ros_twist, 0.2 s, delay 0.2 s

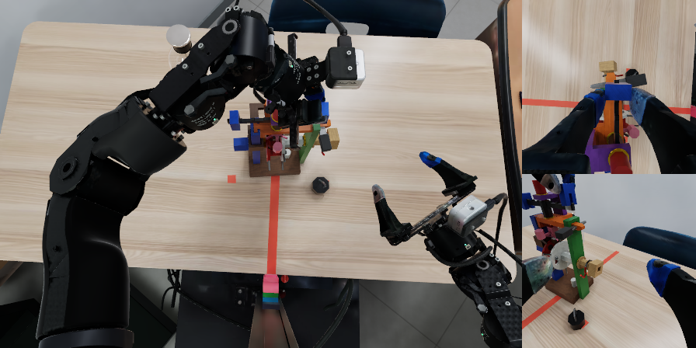R 277 -203 230, 81 59 0, 59 -81 -1, 92. L 355 -62 278, 2 -57 -82, -100 -5 1, 23. Camera 143 19 762, 22 1 -98, 6 -100 0

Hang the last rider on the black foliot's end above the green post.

right_twist: {linear: {x: 0.000, y: 0.000, z: 0.000}, angular: {x: 0.00, y: 0.00, z: 0.00}}
right_gripper: {position: 0.092}
left_twist: {linear: {x: 0.001, y: 0.000, z: -0.023}, angular: {x: 0.00, y: 0.00, z: 0.00}}
left_gripper: {position: 0.000}
